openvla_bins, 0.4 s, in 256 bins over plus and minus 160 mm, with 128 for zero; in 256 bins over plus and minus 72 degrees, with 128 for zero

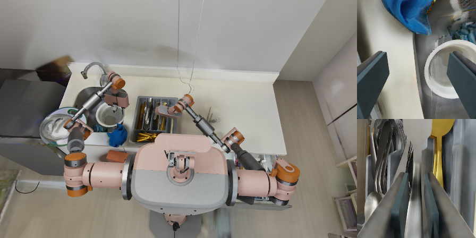R -103 -28 1361, -36 10 93, 92 22 33, 12. L -383 -50 1353, -9 62 78, -98 -19 4, 51. Camera 1293, 2 -49 -87

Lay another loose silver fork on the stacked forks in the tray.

101 144 142 128 124 128 0 128 128 128 128 128 128 165
